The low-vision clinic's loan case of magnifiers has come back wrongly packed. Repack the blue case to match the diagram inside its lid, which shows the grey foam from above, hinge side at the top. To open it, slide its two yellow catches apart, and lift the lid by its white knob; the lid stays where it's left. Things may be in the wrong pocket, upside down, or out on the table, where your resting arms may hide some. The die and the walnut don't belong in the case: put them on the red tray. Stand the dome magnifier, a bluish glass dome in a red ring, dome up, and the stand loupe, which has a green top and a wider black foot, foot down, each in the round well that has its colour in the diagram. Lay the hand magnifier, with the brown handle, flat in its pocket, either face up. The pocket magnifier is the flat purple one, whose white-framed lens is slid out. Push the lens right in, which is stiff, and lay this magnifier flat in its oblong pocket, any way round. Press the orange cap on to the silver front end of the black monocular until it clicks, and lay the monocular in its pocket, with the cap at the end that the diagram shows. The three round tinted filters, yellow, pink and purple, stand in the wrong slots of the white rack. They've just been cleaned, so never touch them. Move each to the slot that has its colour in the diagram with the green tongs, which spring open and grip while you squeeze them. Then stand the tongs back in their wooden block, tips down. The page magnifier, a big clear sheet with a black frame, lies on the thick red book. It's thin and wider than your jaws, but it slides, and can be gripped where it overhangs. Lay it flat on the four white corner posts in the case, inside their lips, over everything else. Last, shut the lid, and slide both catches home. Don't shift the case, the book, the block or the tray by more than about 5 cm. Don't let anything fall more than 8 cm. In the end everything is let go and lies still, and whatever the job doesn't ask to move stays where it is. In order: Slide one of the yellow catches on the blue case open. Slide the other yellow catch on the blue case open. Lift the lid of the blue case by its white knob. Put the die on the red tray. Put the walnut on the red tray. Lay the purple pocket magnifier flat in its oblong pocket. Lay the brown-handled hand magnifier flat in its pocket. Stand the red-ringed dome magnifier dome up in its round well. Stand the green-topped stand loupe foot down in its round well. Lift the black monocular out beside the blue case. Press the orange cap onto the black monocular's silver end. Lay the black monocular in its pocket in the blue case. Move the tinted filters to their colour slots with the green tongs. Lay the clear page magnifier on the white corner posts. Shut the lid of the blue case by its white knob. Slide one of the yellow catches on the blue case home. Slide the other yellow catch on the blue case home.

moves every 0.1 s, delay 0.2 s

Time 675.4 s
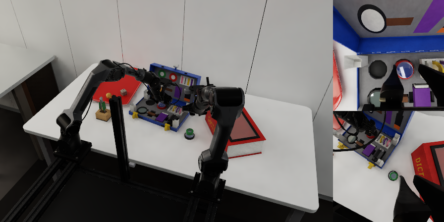C539 R537715504494587550599499513025 L497740559520591536588499453059

L498501499
L498501499
L498501499
L498501499
L499501499
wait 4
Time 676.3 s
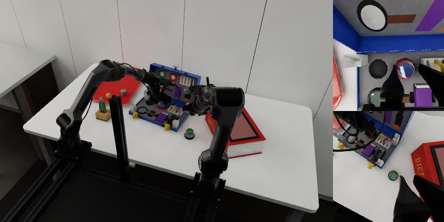C539 R537715504495587550599499513025 L496740559520591536588499453059

R514500496500505500500 L499489497
R529500491500510500500 L498478494
R550501485500518501500 L504468487500502500500
R564501481500524501500 L511462483501505499500
R571500478500527501500 L529467467503511498500
R573499478500528501500 L543473454504517498500
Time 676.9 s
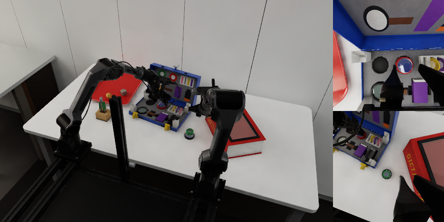C539 R551715500503587550600499496025 L495733556519592535588500452059

R574499477501528501500 L549479442504520497500
R574500476500527501500 L548480438504521497500
R570500477500526501500 L545479437504520497500
R568499480501525500500 L543478437505520496500
R555500486501520500500 L539478434505520496500
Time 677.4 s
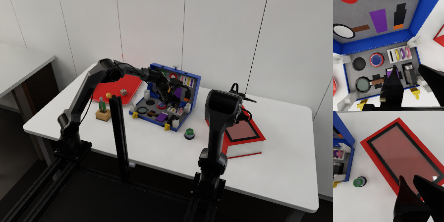C539 R582715490522587544590499457025 L513726535530590531574499432059

R543500490501516501500 L536478433505521495500
R525500496501510501500 L531495438504519495500
R513499500501505501500 L527512445504517495500
R505500502 L519522463503511496500
R503500502 L513526478502507497500
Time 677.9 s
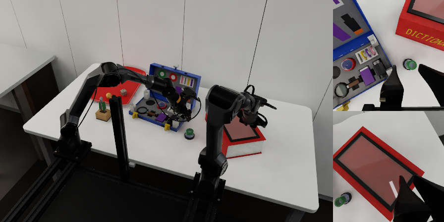C539 R597714485531587539580498440025 L526723508540588525553499415059

R503500502 L508517491502503497500
R503500502 L507506497501502497500
R502500502 L507498498501502497500
L506496498501502497500
L506496498501501497500
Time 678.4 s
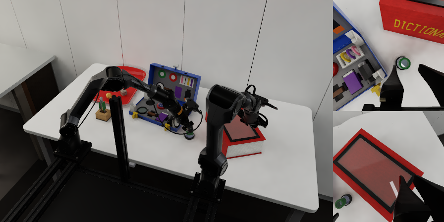C539 R598714485531586540579499439025 L528731503542588524549500413059

L506496498501501497500
L505497498
L503497499
L502498500
hold
